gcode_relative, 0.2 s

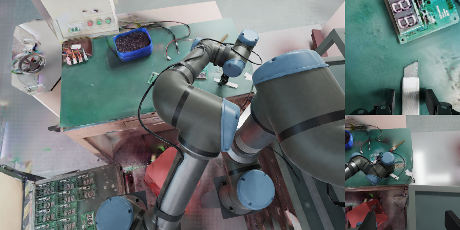R 258 -443 1181, 47 1 -88, 0 -100 -1, 87. L 552 -316 470, 7 12 -99, 86 -52 0, 43. Camera -11 48 1373, 41 -7 -91, -17 -98 0

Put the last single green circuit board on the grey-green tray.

T2 G91 G1 X-0.1 Y0.6 Z13.3 A0.0 B0.0 C0.0 S42.8
